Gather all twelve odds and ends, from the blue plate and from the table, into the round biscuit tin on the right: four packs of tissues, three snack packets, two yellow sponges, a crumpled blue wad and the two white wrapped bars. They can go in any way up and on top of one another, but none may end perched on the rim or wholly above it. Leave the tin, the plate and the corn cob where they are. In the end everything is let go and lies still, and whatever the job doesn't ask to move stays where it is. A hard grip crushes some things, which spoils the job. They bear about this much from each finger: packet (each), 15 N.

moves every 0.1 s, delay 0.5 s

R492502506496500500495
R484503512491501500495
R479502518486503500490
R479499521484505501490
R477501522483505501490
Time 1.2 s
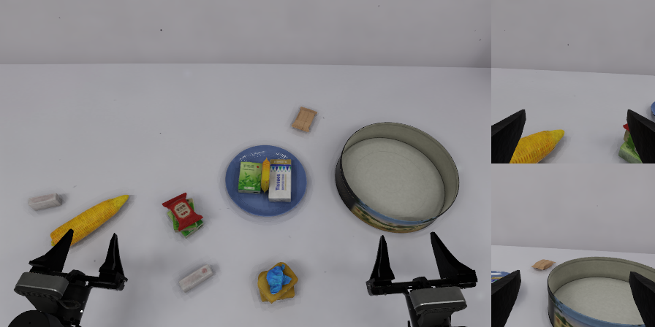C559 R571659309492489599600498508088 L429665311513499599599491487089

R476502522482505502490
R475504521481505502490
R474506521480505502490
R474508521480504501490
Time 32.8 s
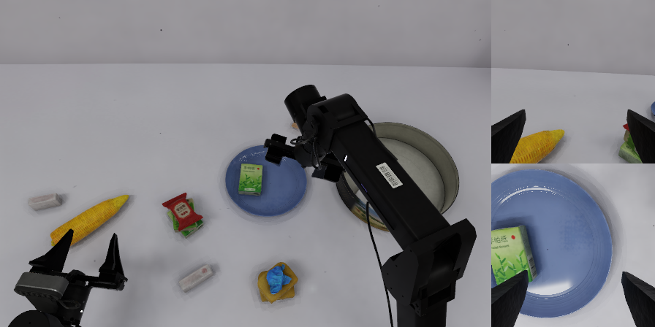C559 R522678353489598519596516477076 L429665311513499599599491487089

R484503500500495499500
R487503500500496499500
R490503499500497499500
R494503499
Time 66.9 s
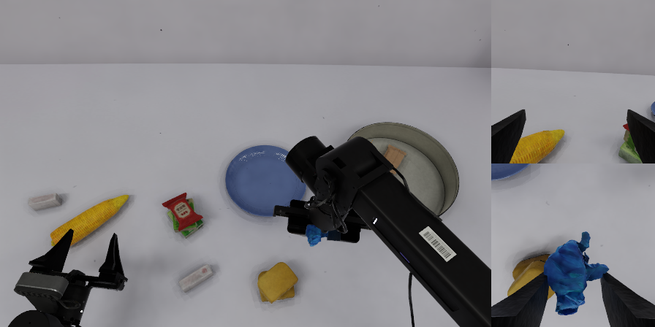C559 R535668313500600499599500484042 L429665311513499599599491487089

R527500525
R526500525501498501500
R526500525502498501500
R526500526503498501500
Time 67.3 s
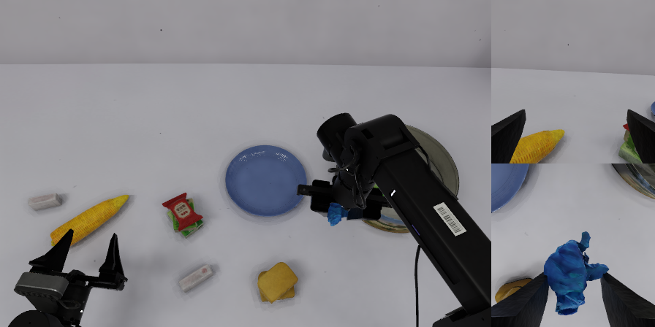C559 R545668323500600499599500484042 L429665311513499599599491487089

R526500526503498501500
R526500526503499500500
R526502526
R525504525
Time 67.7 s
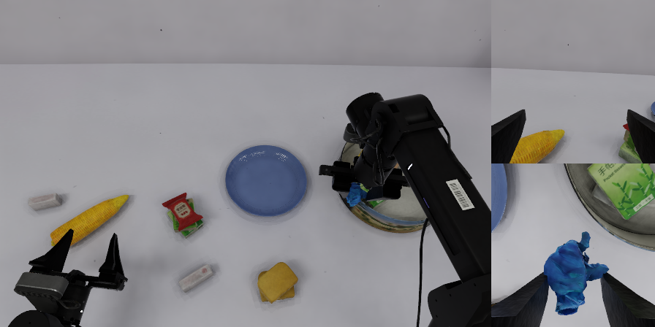C559 R556668334500600501599500485042 L429665311513499599599491487089

R525508524
R524511523500498500500
R522519521
R520524519
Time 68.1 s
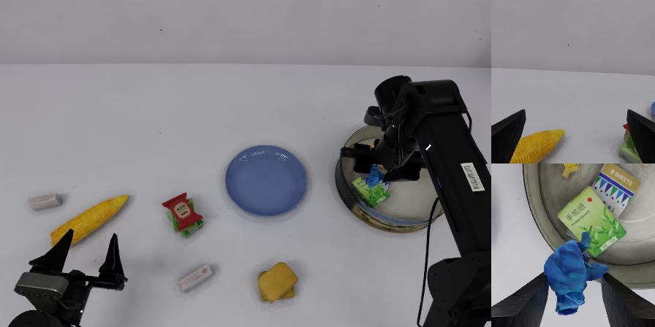C559 R566668344500600505599501484042 L429665311513499599599491487089

R514528516498499501500
R508528512498499501500
R503523508498499501500
R501519506
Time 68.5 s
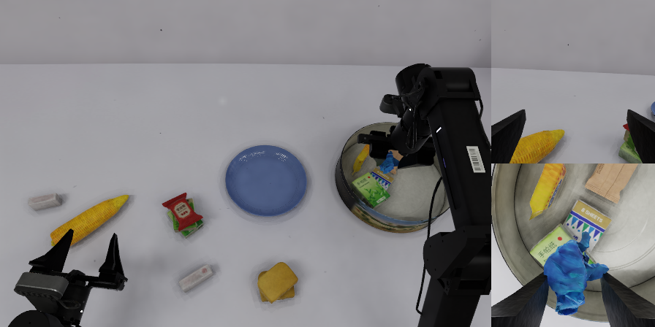C559 R576672353501600504599500485042 L429665311513499599599491487089

R500518503499499501500
R500516502
R500513503
R500510503499500501500
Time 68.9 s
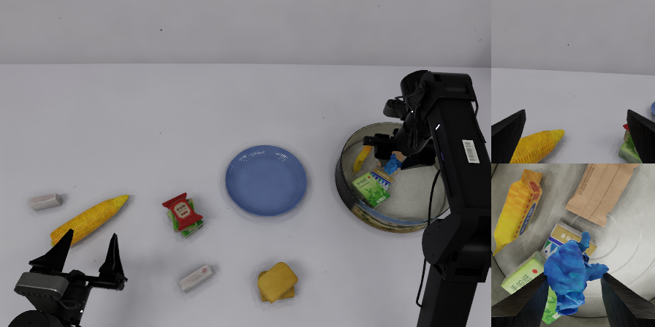C559 R580682357501600501599500485042 L429665311513499599599491487089

R500509502
R499510501
R499510501
R499508502
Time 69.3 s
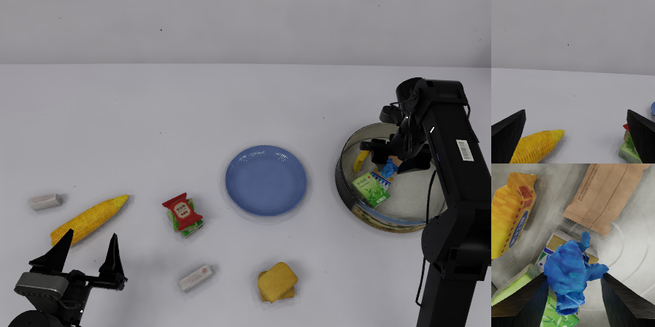C559 R581687357500600499599499486042 L429665311513499599599491487089

R499505501501500501516
R499502501501500501516
R499500502501500501510
R499499502
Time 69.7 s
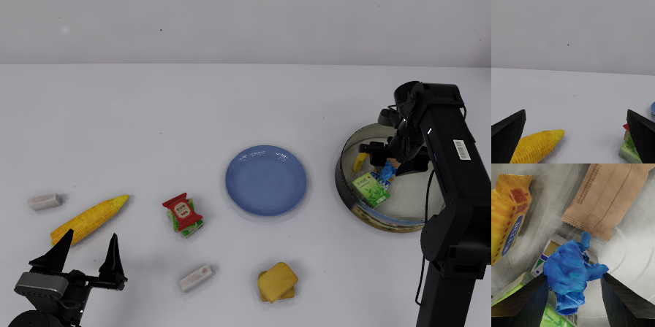C559 R581691357500600498599499486042 L429665311513499599599491487089

R499499502
hold
hold
hold
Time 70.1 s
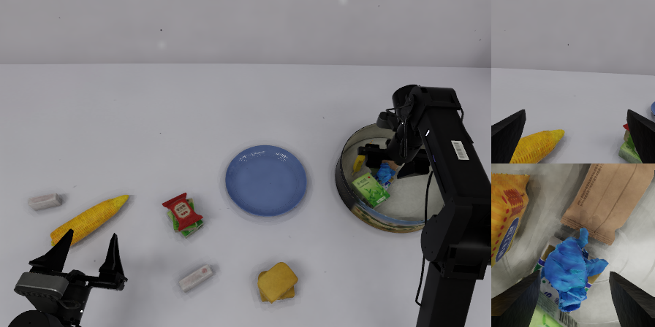C559 R581692357500600498599499486057 L429665311513499599599491487089

hold
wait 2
R500490500
R500480500
R495473497500498501500
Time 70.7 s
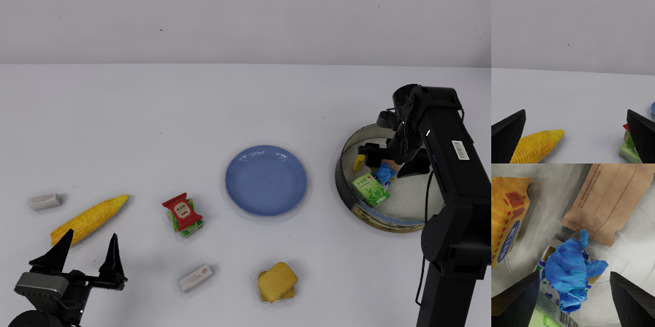C559 R581692358500600499599500485057 L429665311513499599599491487089

R489473492500497501500
R478477490500496502530
R471479490502495502530
R466485490502496502517
R464491489501496502500
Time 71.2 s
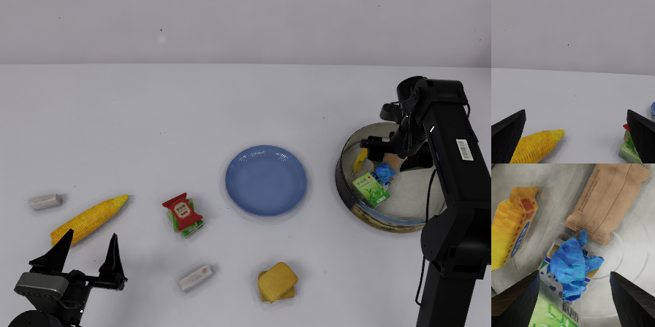C559 R581684359500600502599501486057 L429665311513499599599491487089

R464497490501496502500
R464499490501497502500
R464500491502497502500
R464501491502497502500
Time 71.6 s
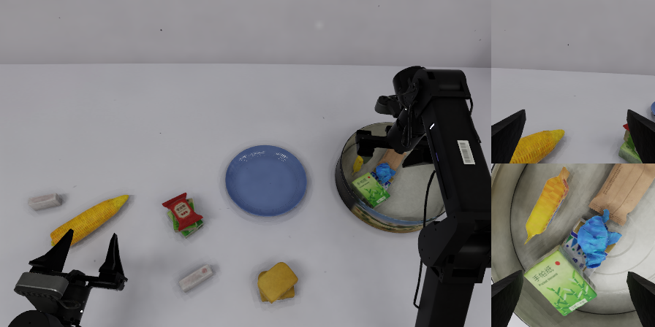C559 R571675355497600504600503492086 L429665311513499599599491487089

R464501491502497502500
R464501491503496502500
R463501491503496502500
R463501492503497502500
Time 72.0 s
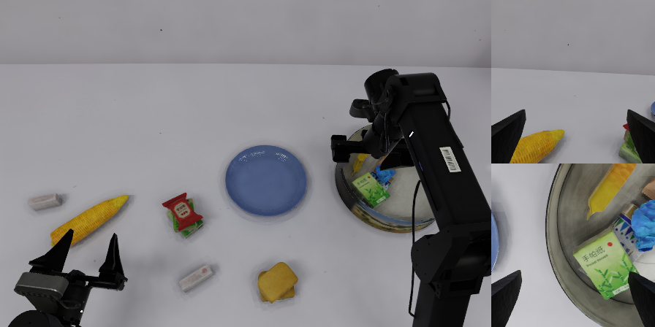C559 R557674351495600505600505498087 L429665311513499599599491487089

R463501491503497502500 L497501502500501501494
R464501491503497502500 L494502504499502502494
R464500491503497502500 L488503509498509505488
R465500491502497502500 L482504513497515509488
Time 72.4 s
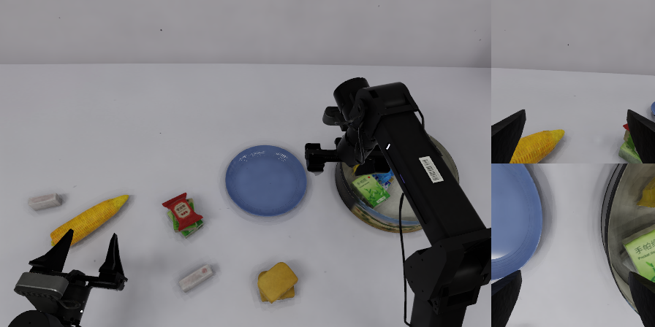C559 R543674347492599508600508505087 L429665311513499599599491487089

R465501490502497502500 L482500515498520512488
R465501491503497502500 L484496515500523514488
R464501491503496502500 L481498515500522515488
R464501491503496501500 L480502515499521514488
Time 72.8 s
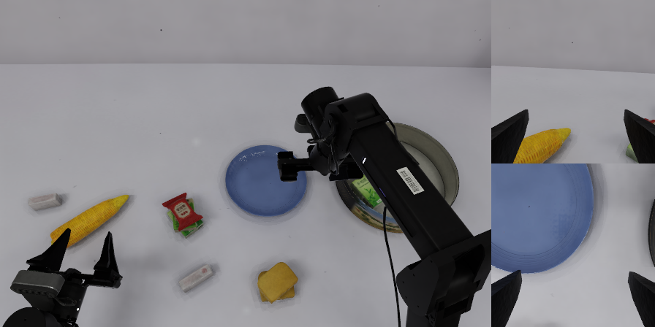C559 R529674343489599512599510511087 L425667313513504599599492487080

R464502492503497501500 L479506514498520513489
R465502493503497501500 L479510513496520513493
R465502493503497501500 L479511512495520512500
R465502493503497501500 L481512511495519511500
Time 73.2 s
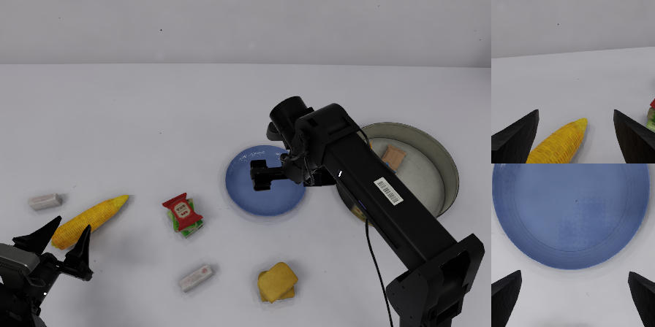C559 R515674339484598514598513517087 L414668319533514593594502466062

R465502492503497501500 L482512510495519511500
R465502492503497501500 L481511510495519511500
R465502493504497501500 L479511510495519511500
R466503493504497501500 L479511509494518510500
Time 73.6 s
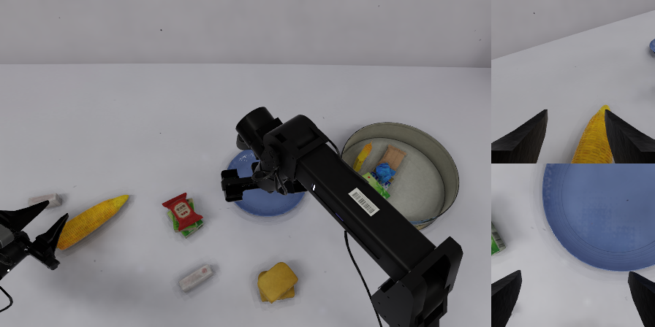C559 R501674335481597516596515524087 L403671327551527582582514444051

R479503496 L490507502495512505500
R482502497502499500500 L492506502495510503500
R481502498 L490505505495510503500
R480503496502499499500 L489507505495510504500
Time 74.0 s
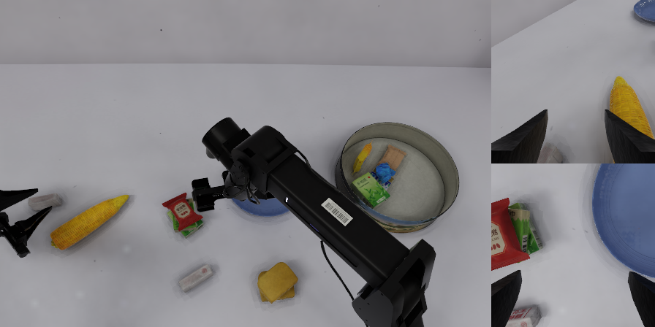C559 R487674331477596518594517530087 L393674333563540567564522426051

R488504496 L496506501495508501500
R490503497501499499500 L497505501495506500500
R492503500 L498504501495505500500
R491504498 L498504501496505500500
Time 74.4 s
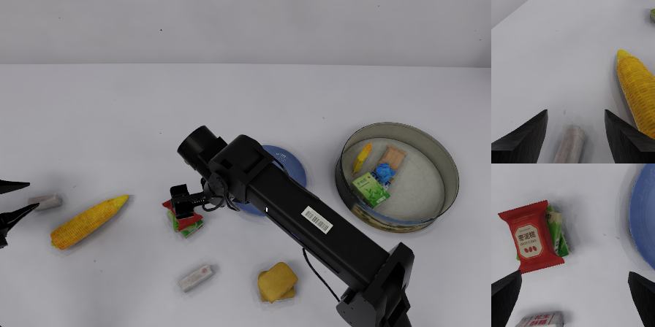C559 R479673330475595520593518533087 L386676336567549555550525417051

R492505498501500499500 L499504500496504499500
R494504498 L499505500496504498500
R494504500 L500504500496503498500
R494504500 L500504500496503498500
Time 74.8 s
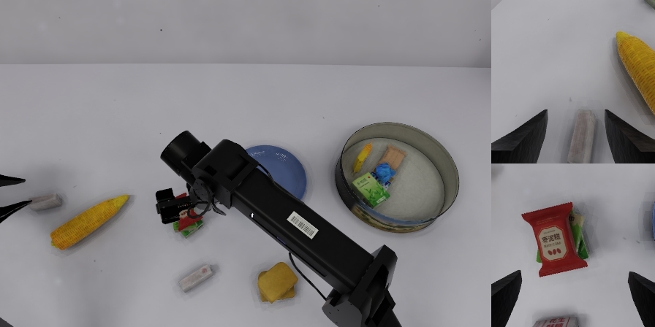C559 R473673328474594521592518535087 L383678338568555548541526412051

R495504499501500499500 L500503500496502498500
R497504500 L502503498497501497500
R498503501 L504503497497501496500
R499503502 L504502498497500496500
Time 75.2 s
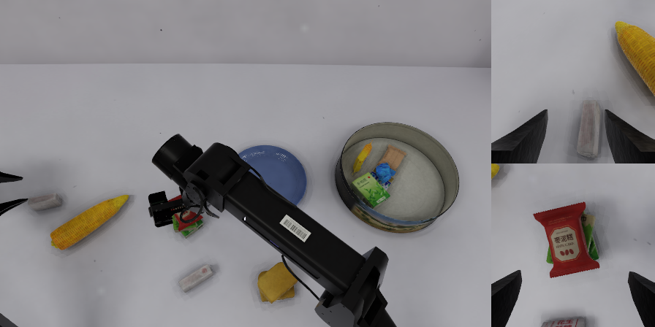C559 R470673327473594521591518536087 L380678339569558544536525410051

R500504501 L504502498497500496500
R501504501 L504502498497500497500
R500504501 L504502497497500497500
R500503501 L504502498498500497500
